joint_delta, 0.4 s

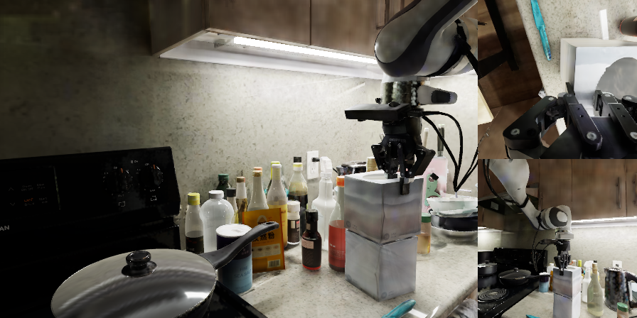R joints -23 -11 5 -133 1 124 85, 467 -150 246, 3 -1 -100, 97 -22 3, 27. Camera 140 489 396, 81 -57 -13, -58 -82 -3

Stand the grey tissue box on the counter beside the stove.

R528451547518517435539499
